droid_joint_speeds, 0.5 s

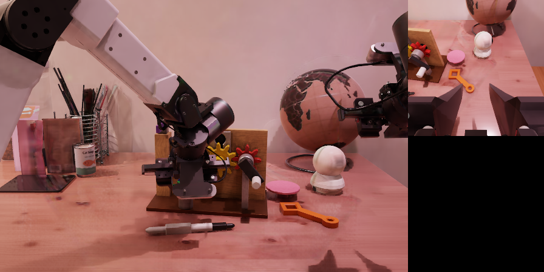R joints 10 33 35 -35 9 5, 245 -284 214, 82 1 -57, 1 -100 0, 37. L joints -46 118 78 -24 -34 132, 393 37 68, 63 12 -76, 18 -98 0, 45. Camera -338 -16 350, 97 1 -23, 2 -100 0

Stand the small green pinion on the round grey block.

[0.00, 0.00, 0.00, 0.00, 0.00, 0.00, 0.56, 0.04, 0.07, 0.10, 0.00, 0.02, 0.04, 1.00]
